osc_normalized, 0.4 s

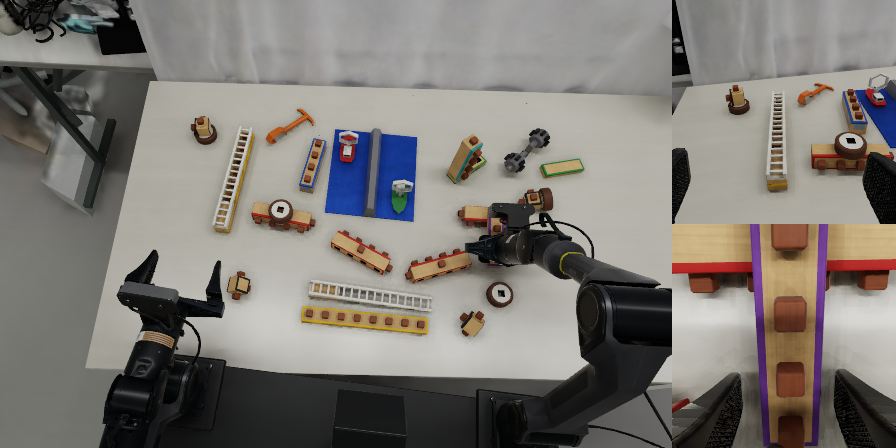R 339 -282 25, 32 2 -95, 6 -100 0, 52. L 179 298 205, 97 -1 -24, -3 -100 -9, 100. Camera -38 35 950, 39 3 -92, 11 -99 2

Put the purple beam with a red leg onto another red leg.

[0.003, -0.001, 0.001, 0.001, 0.001, 0.003, 1.00, 0.000, 0.000, 0.000, 0.000, 0.000, 0.000, -1.00]
